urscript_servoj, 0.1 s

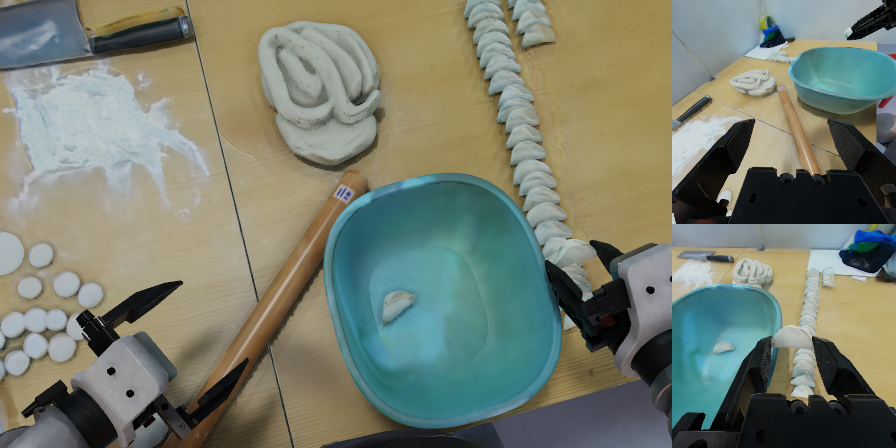R joints 31 -111 54 -38 58 -60 -32, 176 -231 123, 84 14 -52, 15 -99 -3, 42. L joints -36 105 -76 -36 -51 -24 -9, 199 96 141, 45 -78 -44, -89 -45 -11, 82. Camera 114 5 723, 24 -6 -97, -26 -97 0
servoj([0.5393, -1.9447, 0.9353, -0.6596, 1.0197, -1.0426, -0.5538]) # right
rq_move(125) # right
servoj([-0.6262, 1.8321, -1.3277, -0.6348, -0.8871, -0.4189, -0.1535]) # left
rq_move(0) # left

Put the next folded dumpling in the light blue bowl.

servoj([0.5014, -1.9316, 0.8818, -0.7375, 1.0224, -0.9254, -0.5855]) # right
rq_move(130) # right
